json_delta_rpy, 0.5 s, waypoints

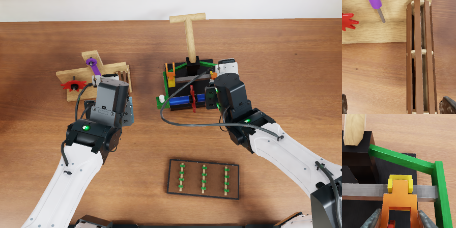R 416 -79 150, 82 12 -57, 14 -99 -1, 25. L 332 217 181, 63 19 -76, 14 -98 -12, 69. Camera 25 41 881, 37 2 -93, 0 -100 -2

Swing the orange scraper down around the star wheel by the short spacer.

{"right": {"position": {"x": -0.7, "y": 7.1, "z": -6.8}, "rotation": {"roll": 0.5, "pitch": -6.2, "yaw": 0.2}, "grip": 0.15}, "left": {"position": {"x": 0.5, "y": -0.7, "z": -0.5}, "rotation": {"roll": -0.3, "pitch": -0.3, "yaw": 0.3}}}
